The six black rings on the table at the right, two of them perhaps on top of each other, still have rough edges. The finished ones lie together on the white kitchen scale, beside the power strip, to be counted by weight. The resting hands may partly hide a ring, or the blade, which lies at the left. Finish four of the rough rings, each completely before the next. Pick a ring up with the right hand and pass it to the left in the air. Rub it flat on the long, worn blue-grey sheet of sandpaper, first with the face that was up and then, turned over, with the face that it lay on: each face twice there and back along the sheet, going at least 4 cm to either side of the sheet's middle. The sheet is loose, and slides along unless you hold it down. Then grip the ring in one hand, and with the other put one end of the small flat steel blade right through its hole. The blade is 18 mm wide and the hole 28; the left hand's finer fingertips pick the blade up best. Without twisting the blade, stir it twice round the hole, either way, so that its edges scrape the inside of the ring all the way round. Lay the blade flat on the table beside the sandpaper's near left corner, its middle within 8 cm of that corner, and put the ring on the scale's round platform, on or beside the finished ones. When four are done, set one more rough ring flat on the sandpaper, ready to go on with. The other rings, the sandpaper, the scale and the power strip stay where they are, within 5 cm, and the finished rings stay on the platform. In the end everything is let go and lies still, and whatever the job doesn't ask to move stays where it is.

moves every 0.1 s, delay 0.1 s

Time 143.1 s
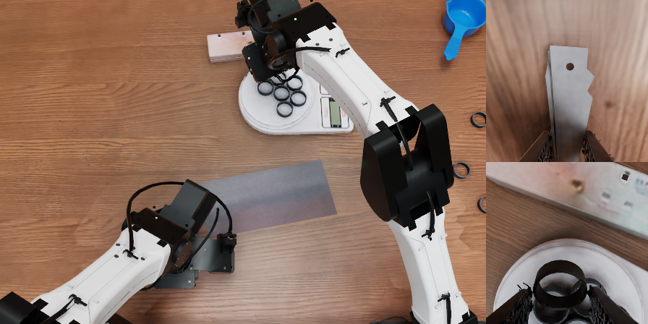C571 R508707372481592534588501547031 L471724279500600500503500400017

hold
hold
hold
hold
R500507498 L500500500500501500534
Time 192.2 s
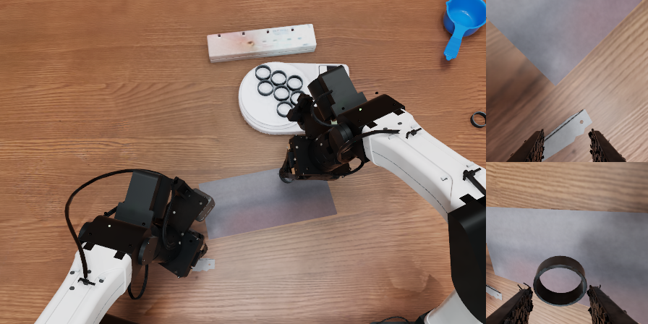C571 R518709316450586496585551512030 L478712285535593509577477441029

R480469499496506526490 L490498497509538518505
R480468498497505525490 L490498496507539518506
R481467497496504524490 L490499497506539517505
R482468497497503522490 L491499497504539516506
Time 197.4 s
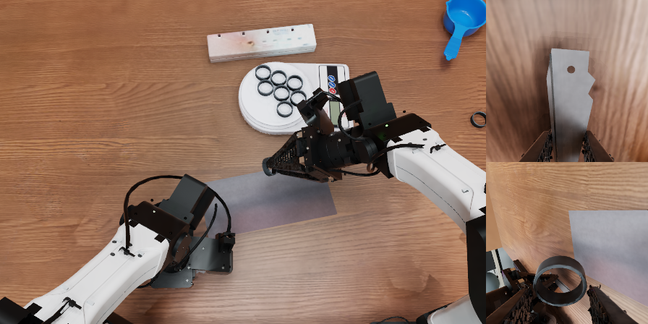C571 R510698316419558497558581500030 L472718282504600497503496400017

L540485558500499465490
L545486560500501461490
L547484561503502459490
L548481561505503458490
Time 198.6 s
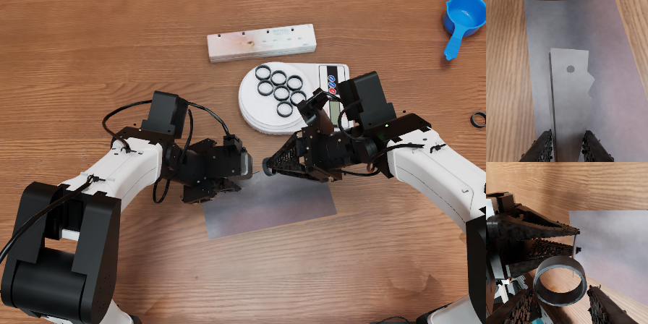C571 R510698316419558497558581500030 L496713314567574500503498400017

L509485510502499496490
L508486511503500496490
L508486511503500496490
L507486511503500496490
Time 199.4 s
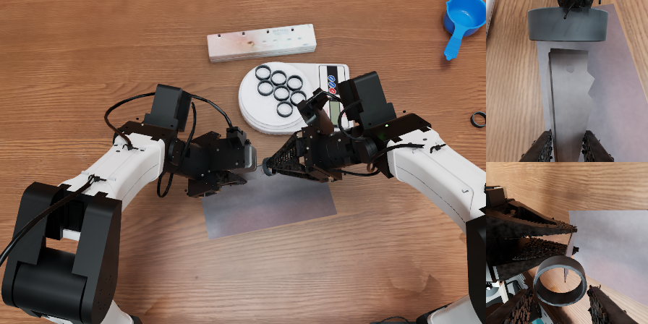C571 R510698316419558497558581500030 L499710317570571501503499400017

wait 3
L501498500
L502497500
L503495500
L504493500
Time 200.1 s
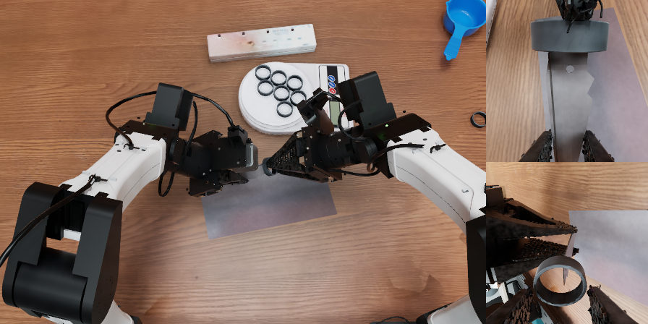C571 R510698316419558497558581500030 L500709317570571501503499400017

L506490501
L508488501
L510487501
L510488501
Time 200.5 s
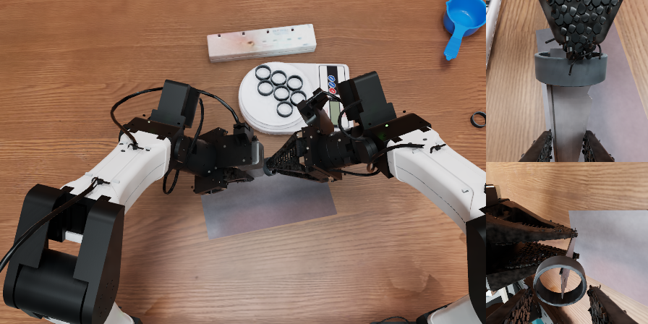C571 R510698316419558497558581500030 L503706317571570501502499400017

L505492501
L500495501
L498497501
L498498501
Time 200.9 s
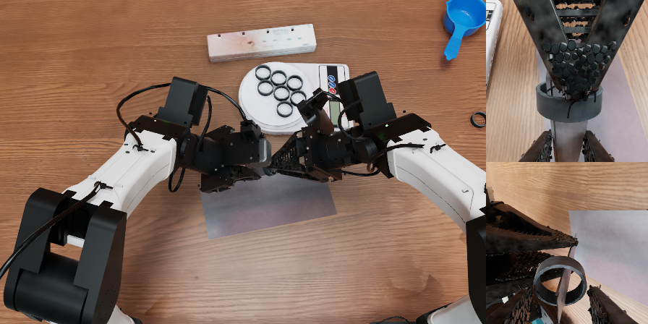C571 R510698316419558497558581500030 L505705317571570500502499400017

L498498501
L497498501
L498498501
hold
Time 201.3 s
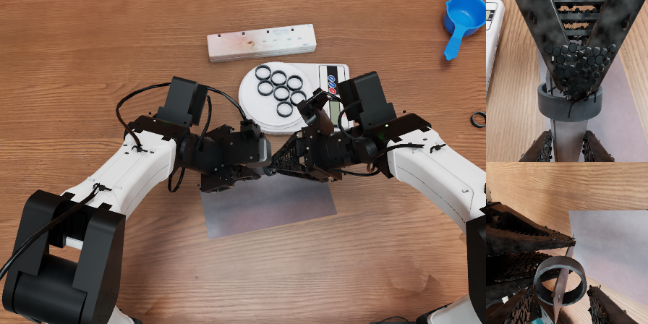C571 R510698316419558497558581500030 L504704317571571501503499400017

hold
hold
hold
hold
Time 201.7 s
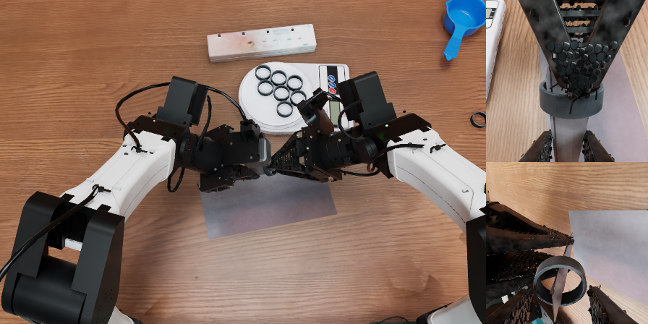C571 R510698316419558497558581500030 L504704318570571502503500400017

L500500492
L499501484
L495496486
L490495492
R500502501 L490494501
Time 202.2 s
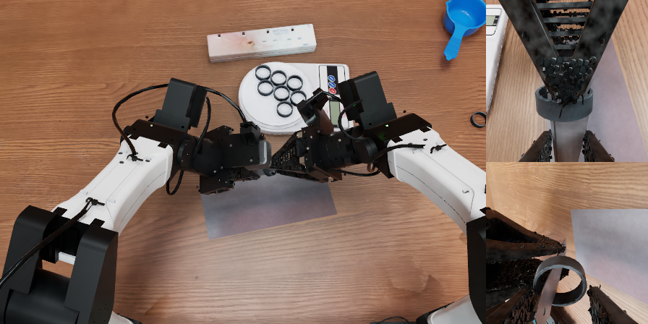C571 R509698315418557496557582500030 L504701316570572503503501400017

R501503504 L491492508
R502505505501502497490 L494495515
R504509503500502496490 L497501518
R504511500499502496490 L502511515
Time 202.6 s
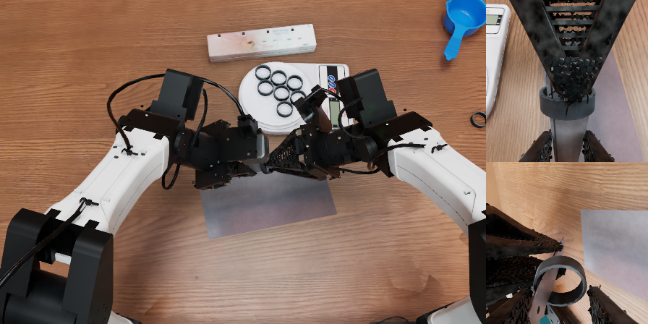C571 R508696316417556497556583502030 L503699318569573501502500400017

R504510498498501497490 L505517513
R502507496497501499490 L507522509
R500505494496499500490 L509526504
R497502490495498502490 L507528495498498500490
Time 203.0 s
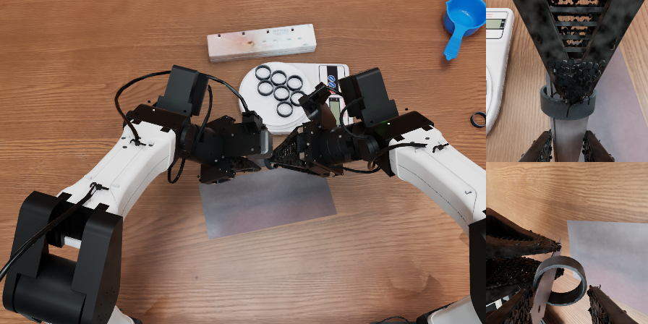C571 R511698320421561503561579502030 L506701321571571503501503400017

R494501488495497503490 L505532486495498501490
R493500489496496504490 L500529479493498502490
R493498491497497504490 L497525475493498502490
R494497494498497504490 L493515476494499502490
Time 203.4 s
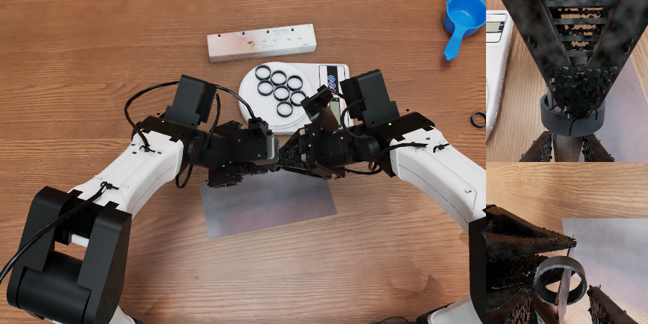C571 R511699317420560499560580499030 L508706319571570504502503400017

R496496497499498503490 L490505479495499502490
R497495501 L488496483496500502490
R499497503 L486492488496500501490
R501499505 L487489495
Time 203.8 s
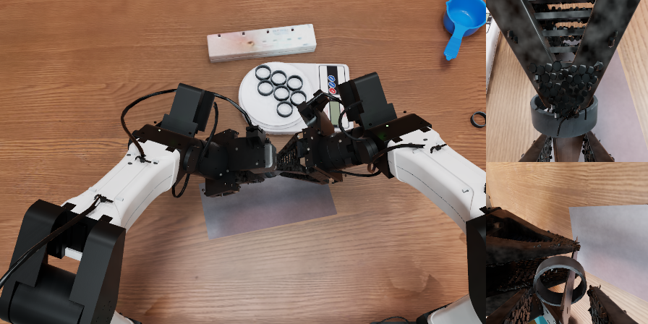C571 R509698314418557495557582499030 L505704315569572503504501400017

R502500508503502498490 L488486504
R503501508503502498490 L491486513502502497490
R504502508503502497490 L494488517503502497490
R504503506502502497490 L499496517502501496490
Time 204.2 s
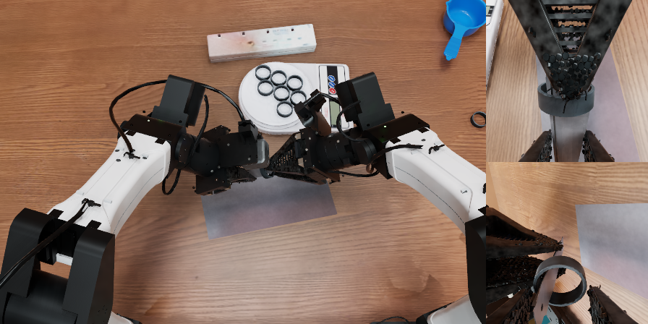C571 R508697315417555495555583501030 L502700316568574502503499400017

R505506503501502497490 L503504518501501496490
R505507501500502496490 L507512515500500496490
R504506499499501497490 L509517513500500497490
R502503496 L510521506
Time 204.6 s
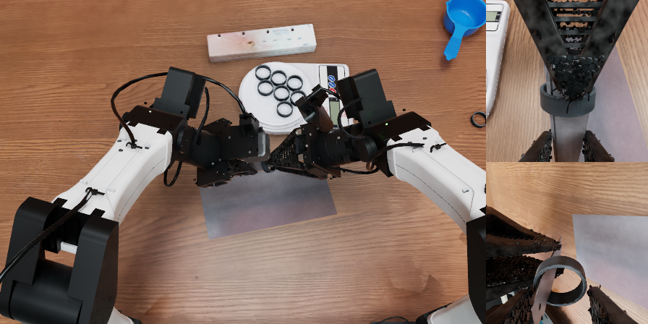C571 R510698317419558499558581502030 L503701319569573501502500400017

R499500494 L510525500
R496498492498498503490 L508527491496498499490
R494497491498497504490 L505529483494498500490
R494497491498497504490 L499525477493498501490
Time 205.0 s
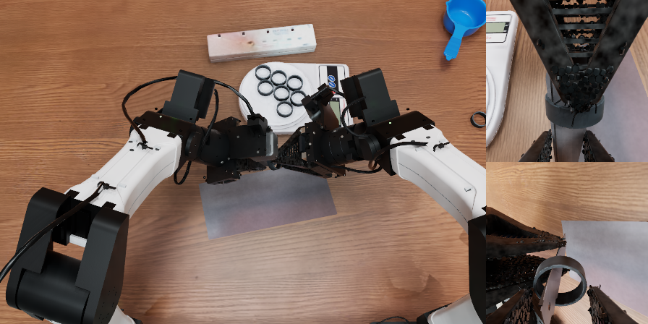C571 R512699318421561501561579500030 L507704321571570505502505400017

R494495494499497504490 L495519475493499501490
R495494497500498503490 L491508478495499502490
R497494501 L489500482496500501490
R499496503 L487494487496500501490
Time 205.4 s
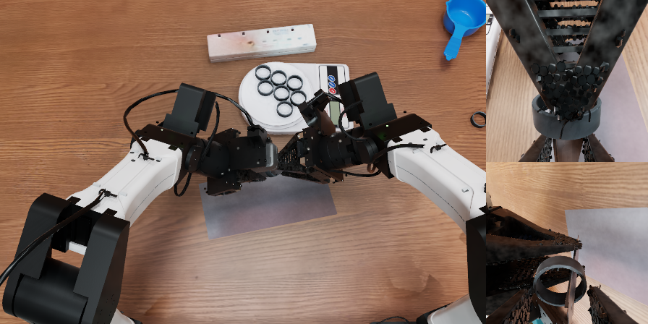C571 R510699315419558496558581499030 L506705316570571504503503400017

R501498505 L486490492497500500490
R503501508503502498490 L487487501
R504501508503502498490 L489485510
R505502507502503497490 L494488516502502497490
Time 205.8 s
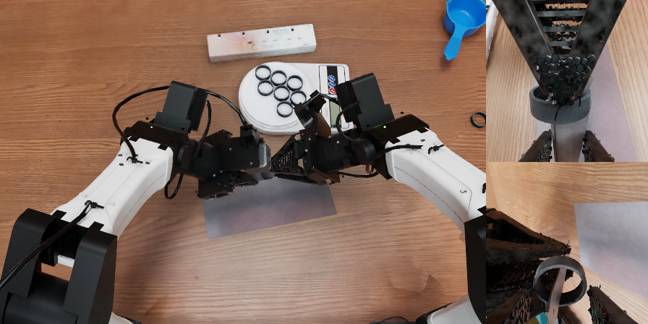C571 R508698314417556495556583500030 L503701315568573502504498400017

R505502507502503497490 L497493518502502497490
R506504506501503496490 L502502518501501497490
R506505504500503496490 L505508518501501496490
R504505501499502497490 L506513514501500496490
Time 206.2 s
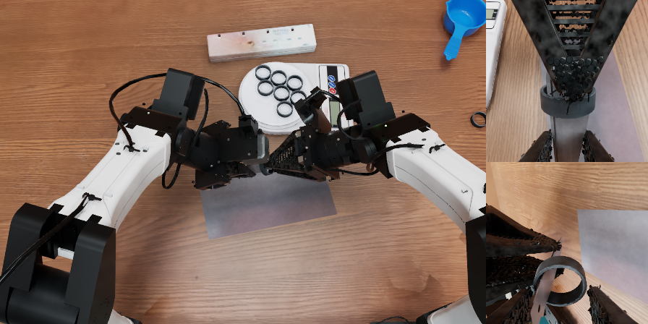C571 R509697316418557497557582502030 L503700318568573500502499400017

R503503499 L507516511
R500501496 L506517508
R497499495 L503515504
R496498493498498502490 L501517499496498500490
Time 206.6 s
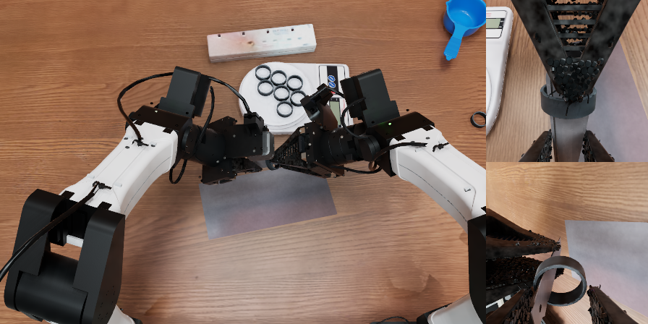C571 R511699319420560501560580501030 L506702320570572502501502400017

R495497492498497503490 L502518497496498500490
R495497492498497503490 L502520496497498500490
R495497493498497503490 L501522494496498500490
R495497494499498503490 L500523493495498501490
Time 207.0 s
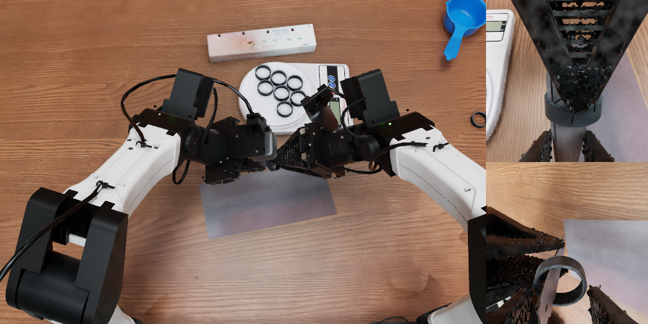C571 R511699318420560500560580500030 L507703320571570503501504400017

R495496495499498503490 L499522493495498501490
R495497495499498503490 L498521493495498502490
R495496496500498503490 L497520494495498502490
R496496497500498502490 L497519495495498502490
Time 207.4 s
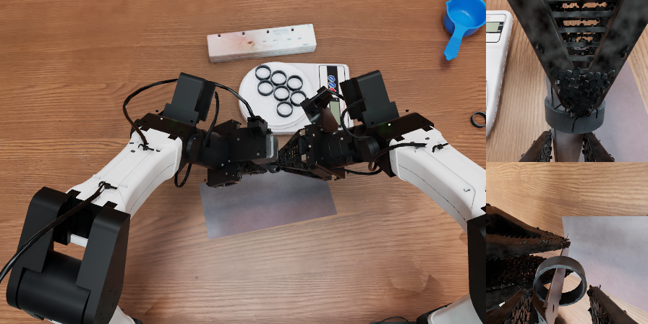C571 R511699317420560499560580499030 L507704320571570503502503400017

R497496498 L496519496496498502490
R497496498 L497518496496499502490
R497496498 L497518496496499502490
R497496498 L497518496496499502490
R497496498 L496518496496499502490
R497496498 L495517492496499502490
R497496498 L494516487496499502490
R497496499 L489513488496499502490
R497495501 L484509491497499502490
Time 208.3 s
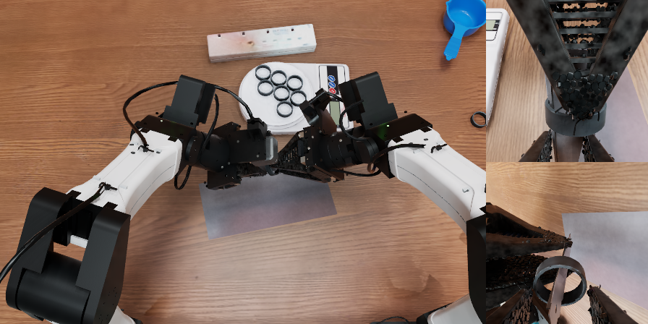C571 R511700316420560498560580499030 L507704318571570502502502400017

R499496503 L480513494497499502490
R501497505 L475518497
R503499507 L472526498499499503490
R504501507502502498490 L468533497498498504490
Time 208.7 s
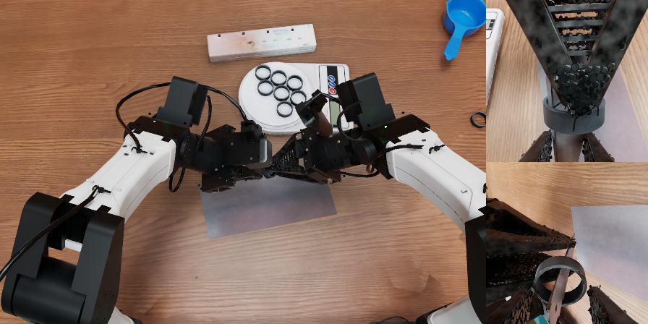C571 R509698315418557496557582500030 L505703317573569501501501400017

R505502507502502497490 L467535490496498508490
R506503507502503497490 L467535484495498512490
R506504509502503496490 L466532473493498518490
R505504510503503495490 L466527464493499522490
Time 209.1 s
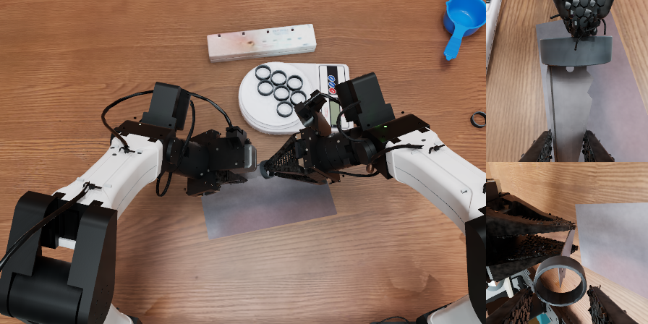C571 R509698314417556495556583500030 L496709315567574501502499400017

R503505517506502491490 L465519456494500526490
R502505525510501487490 L465515454497500528490
R499507539516498481490 L464517450498501530490
R497515546518496475490 L462519448497500532490
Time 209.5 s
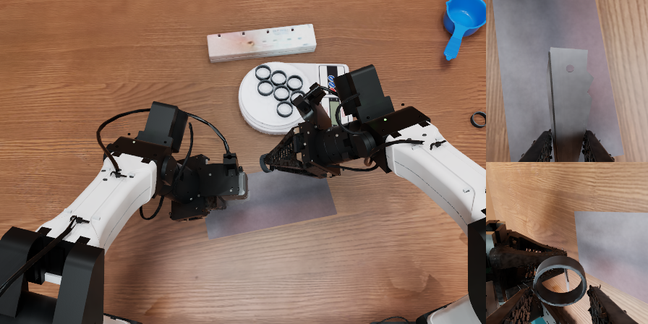C571 R508695319421562497561579505030 L487711301546589498502497400017

R498521553521493469490 L461519450498499533490
R500523556523492466490 L460518452499499532490
R502522559525490465490 L463517459501498529490
R504522560525489464490 L466518465501498526490
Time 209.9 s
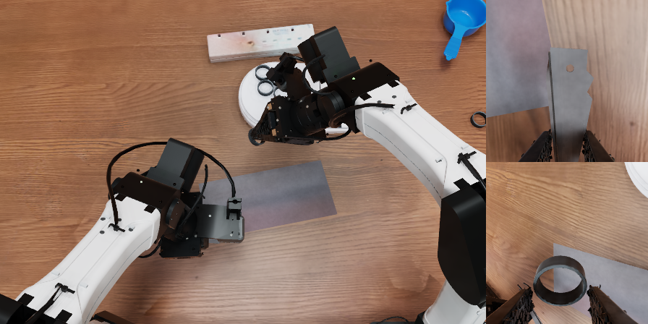C571 R504697333440580503578557525030 L479713287519598499500499400017

R505522560524488463490 L472521474501497520490
R506522559523487462490 L476524480500497516490
R508521554521488465490 L481526485499497511490
R509521550519489468490 L486526490498498508490
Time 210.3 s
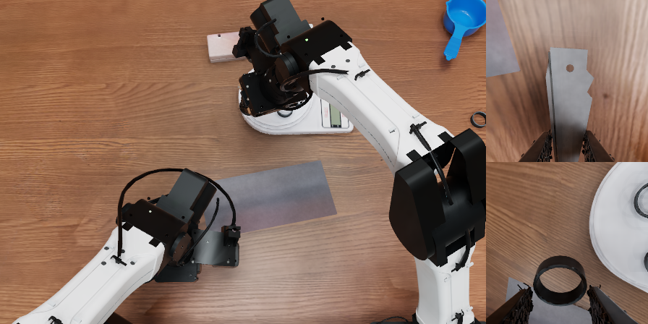C571 R501699348466593513585524546030 L474717281504600502501502400017

R512525537514493476490 L489525491497498506490
R513529527510496482490 L490525489495499505490
R514526516505499487490 L489521487495499505490
R511519513504501491490 L489516487495500505490
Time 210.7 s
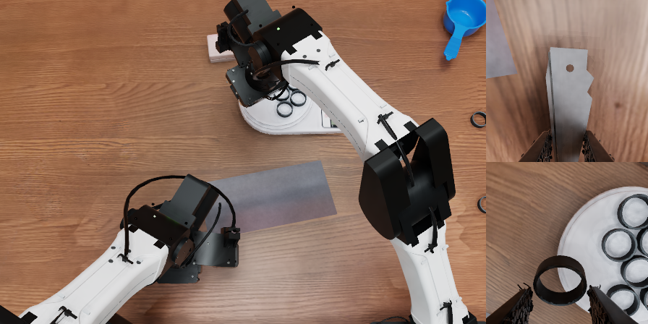C571 R502704354480596519583507555030 L473721282503600504502504400017

R508514511504501493490 L490513488495500505490
R507512511503502494490 L491513488496500504490
R507512509503502494490 L491513489496500504490
R507512509502502494490 L491512489496500504490
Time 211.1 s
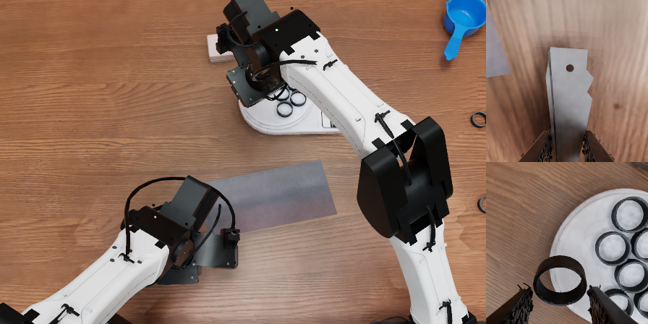C571 R502704355481596520583505555030 L473722281502600503502503400017

R507512507502502495490 L492509491496500504490
R505509505501501496490 L496505495498500502490
R503504502 L498503497
R502502500 L499501499
